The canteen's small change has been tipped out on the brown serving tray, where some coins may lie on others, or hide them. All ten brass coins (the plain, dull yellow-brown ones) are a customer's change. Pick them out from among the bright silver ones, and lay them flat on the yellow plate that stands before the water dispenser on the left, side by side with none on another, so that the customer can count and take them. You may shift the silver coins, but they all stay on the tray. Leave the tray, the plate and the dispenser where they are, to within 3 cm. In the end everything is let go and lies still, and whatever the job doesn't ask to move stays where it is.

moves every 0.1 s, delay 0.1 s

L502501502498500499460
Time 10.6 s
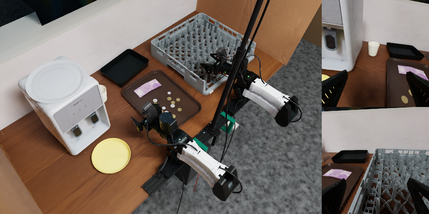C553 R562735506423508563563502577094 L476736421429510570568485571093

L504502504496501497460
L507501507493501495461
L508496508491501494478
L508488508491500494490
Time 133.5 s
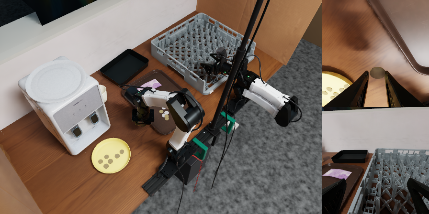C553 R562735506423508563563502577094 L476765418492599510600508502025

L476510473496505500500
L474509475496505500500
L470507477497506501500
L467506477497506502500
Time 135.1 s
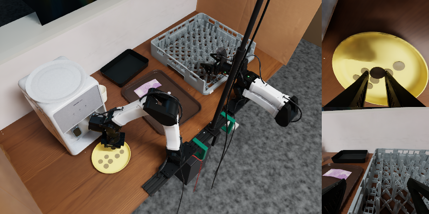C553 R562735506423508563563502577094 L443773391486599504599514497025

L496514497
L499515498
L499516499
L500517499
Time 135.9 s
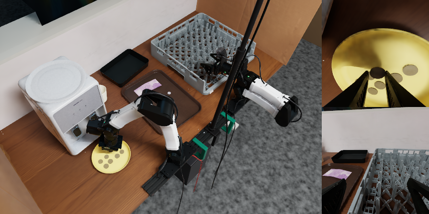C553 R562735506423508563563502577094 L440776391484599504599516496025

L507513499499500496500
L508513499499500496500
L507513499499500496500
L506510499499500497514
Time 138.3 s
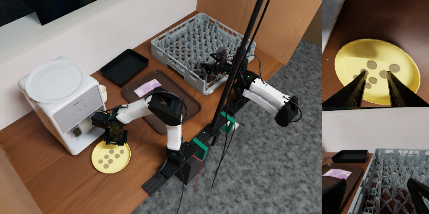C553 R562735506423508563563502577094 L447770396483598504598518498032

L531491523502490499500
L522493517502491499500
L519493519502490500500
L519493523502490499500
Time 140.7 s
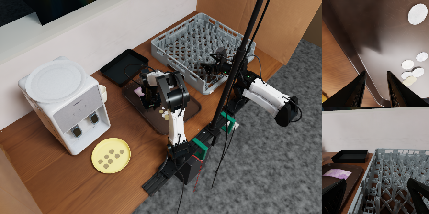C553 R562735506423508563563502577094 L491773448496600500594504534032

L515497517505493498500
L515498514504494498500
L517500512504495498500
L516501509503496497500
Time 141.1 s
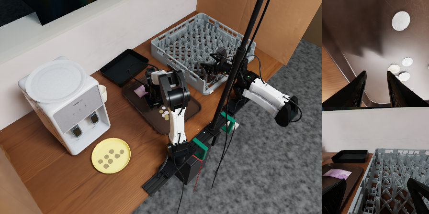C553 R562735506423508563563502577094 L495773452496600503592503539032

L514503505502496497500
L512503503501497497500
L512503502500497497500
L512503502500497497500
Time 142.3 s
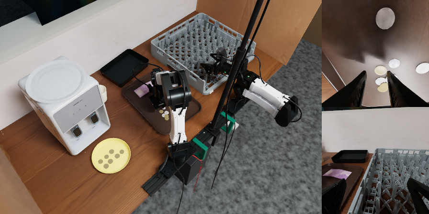C553 R562735506423508563563502577094 L500775453498600503590501543032

L504498502
L503498502
L502498501
L501498501
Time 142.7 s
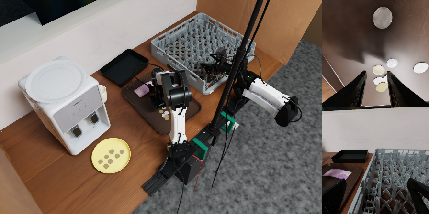C553 R562735506423508563563502577094 L501775453499600504590500543032

hold
hold
hold
hold
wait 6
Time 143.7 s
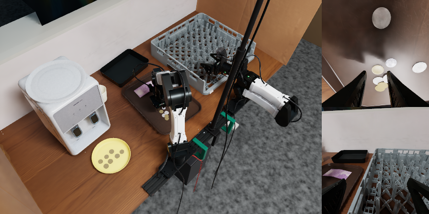C553 R562735506423508563563502577094 L501775453499600504590499543032

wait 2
L501505498498500499500
L502509496496500499500
L502509496497500499500
L502512495495500499500
L502515493494500499500
L502517493494500499500
L501518492493500499500
L501518492493500499500
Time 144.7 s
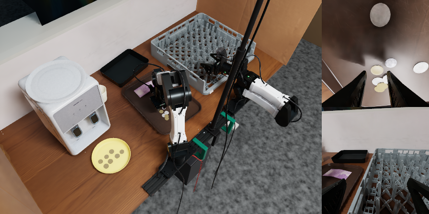C553 R562735506423508563563502577094 L502777452499600502590499543032

L501516493494500499500
L500514493494500499500
L500514493495500499500
L500513494495500500500
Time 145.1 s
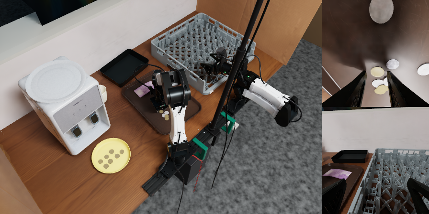C553 R562735506423508563563502577094 L502779452500600500590500543032

L500512494495500500500
L500511495496500500500
L500510495496500500500
L500510495496500500500
L500510495496499500500
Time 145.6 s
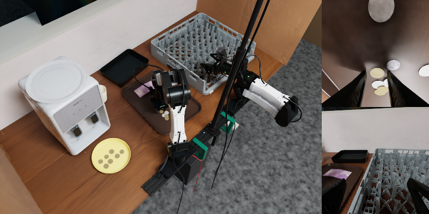C553 R562735506423508563563502577094 L502780451500600499590500543032

L500508496497499499500
L500508496497499499500
L500508496497500500500
L499508496497500500495
L499508496497499500495
L499508495496499500492
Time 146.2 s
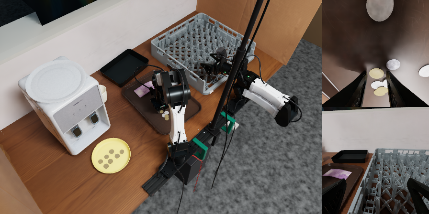C553 R562735506423508563563502577094 L503780451501600499590499543028

L498507495496499500492
L497507495496499501494
L496507495496499501495
L496507494496499501500
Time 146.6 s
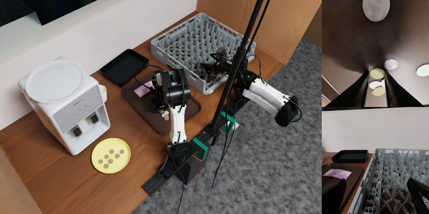C553 R562735506423508563563502577094 L503780452502600499590498543023

L496507494496499502500
L495500498499499502506
L495492501502499502500
L494483504505499503500
L494475507508499503500
L494468509510499503500
L494467509511500503500
L496476506508500503500
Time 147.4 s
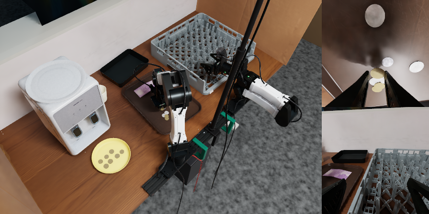C553 R562735506423508563563502577094 L503774454500600507590497542023

L497484503504500502500
L497490501
L496491500
L496490501
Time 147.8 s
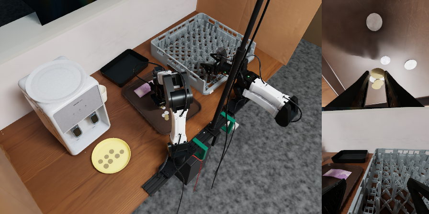C553 R562735506423508563563502577094 L503772454500600509590496542023

L496490501
L497491502503500501500
L497492504503500501500
L498495502
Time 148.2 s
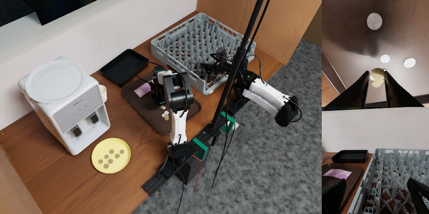C553 R562735506423508563563502577094 L503771454500599510591496542023

L498498502
L498498502
L498498502
L498498502
L498498502
L498498502
L498499501
hold
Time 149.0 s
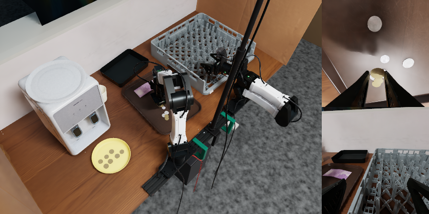C553 R562735506423508563563502577094 L502770455499599511590496543023

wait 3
L496499495500501501500
L492498491499502501500
L483498480499505502500
L477499470497508502500
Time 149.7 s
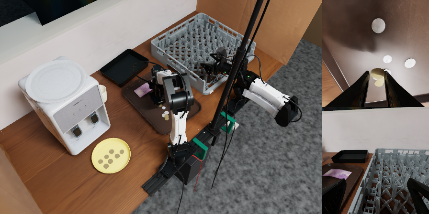C553 R562735506423508563563502577094 L500769454498599512591496542023

L484503472496507502500
L485505469495509501500
L484507465495511501500
L484507465495509501500
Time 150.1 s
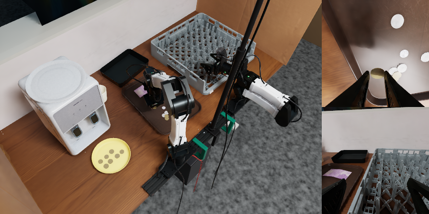C553 R562735506423508563563502577094 L492766447496599512592499538023

L484506465496511501500
L483507463495512501500
L488508469495510500500
L488509469495511500500
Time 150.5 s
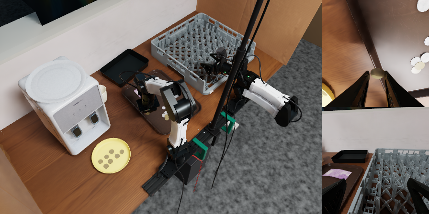C553 R562735506423508563563502577094 L483765438493599511595503532023

L486510465495512500500
L491510471496509499500
L492509472496511500500
L490510469496511500500
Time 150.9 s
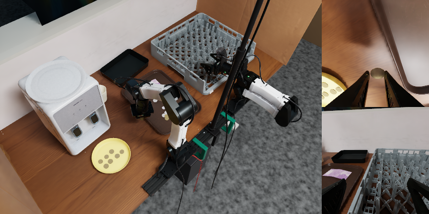C553 R562735506423508563563502577094 L476765429492599509597506525023

L485510464496511500500
L484510464496512500500
L484510467496513500500
L484510468496513500500
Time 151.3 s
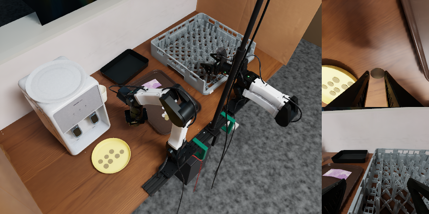C553 R562735506423508563563502577094 L469766419490599507598508519023

L483510470497514500500
L482510471497514500500
L480511472497514500500
L477512474497514500500
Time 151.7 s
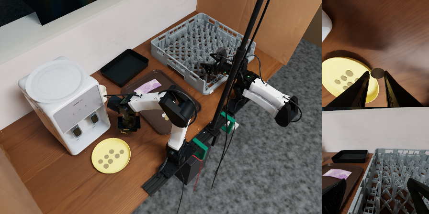C553 R562735507423508563563502577094 L461766408488599506599512510023

L476516477497513499500
L476517482498513500500
L480518486499511499500
L490514493499509499500
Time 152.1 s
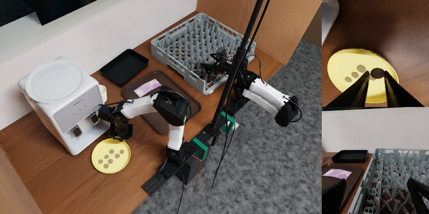C553 R562735506423508563563502577094 L451769399486599504599514500023

L494516497500507498500
L496518499500505498500
L497522498500504497500
L500521499500503497500
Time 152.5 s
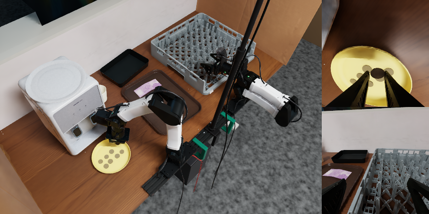C553 R562735506423508563563502577094 L448772397484599504599516495023

L502520499500502497500
L505518499500502496500
L508520498500501495500
L509522498500501495500
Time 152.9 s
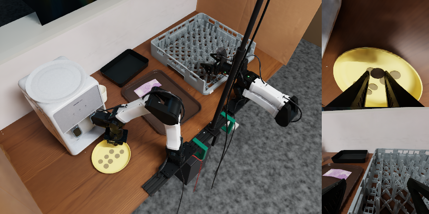C553 R562735506423508563563502577094 L446773397483598504598518493023

L510524498500501495500
L513523498500501494500
L514520498500501493500
L513517499500501494500
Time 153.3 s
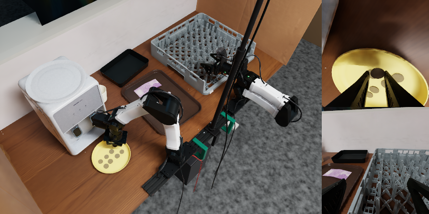C553 R562735506423508563563502577094 L445775397482598504598518492023

L512516500500500494500
L512516500500500494500
L512516500500500494500
L511513500501500495500
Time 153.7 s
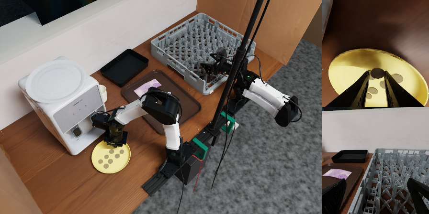C553 R562735507423508563563502577094 L446777396484599504598516492023

L506507501501500498514
L503503502502500499509
L501501502
L501501502
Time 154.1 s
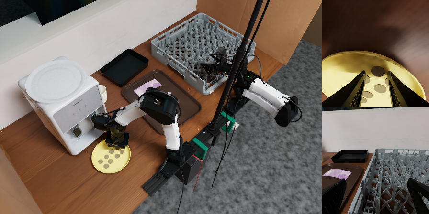C553 R562735506423508563563502577094 L448779396487599503599514492033

hold
hold
hold
hold
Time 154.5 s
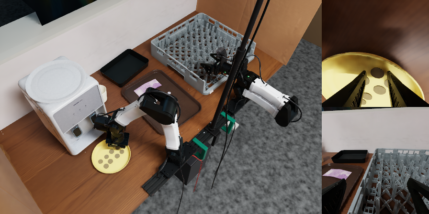C553 R562735506423508563563502577094 L448779397487599505599513492032

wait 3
L498496501500500502500
L496491502501500504500
L493484502502500507500
L491476503503500509500
L498470510503501508495
L507468515502502505495
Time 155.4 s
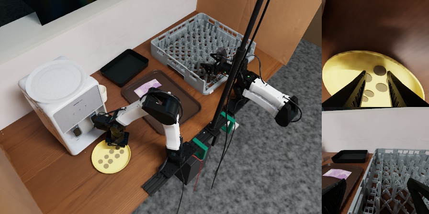C553 R562735506423508563563502577094 L446775397482598507598519493030

L518474524501503501492
L522478532501503501492
L515483526501502502492
L516486525500500502492
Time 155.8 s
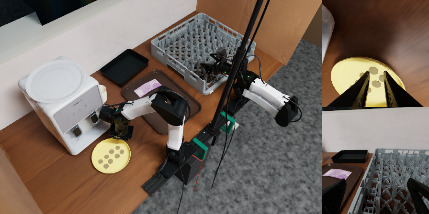C553 R562735507423508563563502577094 L453771404484598508598517488020

L522490527500500500492
L527491531499501500493
L527492530499501500495
L527493529499500500500
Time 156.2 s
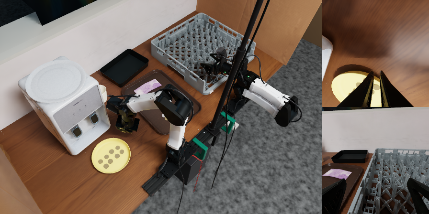C553 R562735506423508563563502577094 L461769414487599509597514483008

L527493529499500500500
L527493529499500500500
L526493530499500500500
L515492521
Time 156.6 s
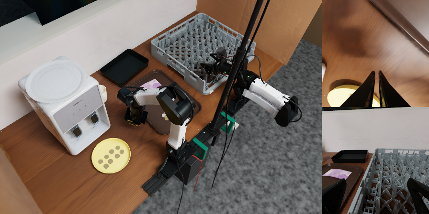C553 R562735507423508563563502577094 L471769424492599509597510478005

L513492523499498502500
L515492528499499502500
L512492525
L514492526500499502500
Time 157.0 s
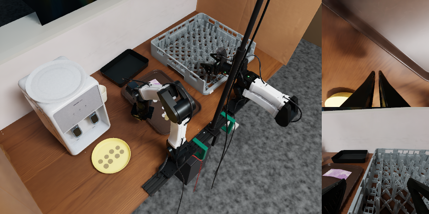C553 R562735507423508563563502577094 L479769431494599508597508475005

L517492530500500501500
L515492528
L519493527501500501500
L524494527501500500500
